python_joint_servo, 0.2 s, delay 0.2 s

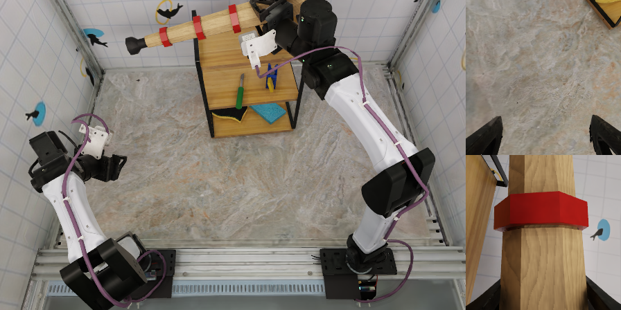R joints 27 101 108 -10 -11 -99, 469 -30 466, 79 61 -5, -6 16 99, 54. L joints 35 59 52 -53 34 46, 249 365 196, 66 -23 -71, -33 -94 -1, 69. Camera -179 5 951, 49 3 -87, 0 -100 -4
right.servo_j([0.471, 1.758, 1.891, -0.177, -0.194, -1.732])
right.gripper.move(0.054)
left.servo_j([0.603, 1.023, 0.902, -0.932, 0.599, 0.802])
left.gripper.move(0.069)

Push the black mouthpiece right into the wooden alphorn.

right.servo_j([0.449, 1.836, 1.871, -0.073, -0.215, -1.736])
right.gripper.move(0.041)
left.gripper.move(0.070)
